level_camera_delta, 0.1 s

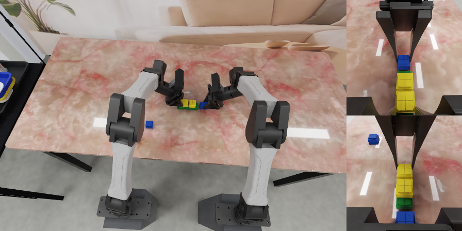R 165 761 455, -81 58 4, 5 0 100, 29. L 43 747 460, 82 58 -4, -4 -1 -100, 29. Camera 787, 1 89 46, 100 -1 0

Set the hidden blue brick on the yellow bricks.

R493500499500498499493 L499504501499500500494
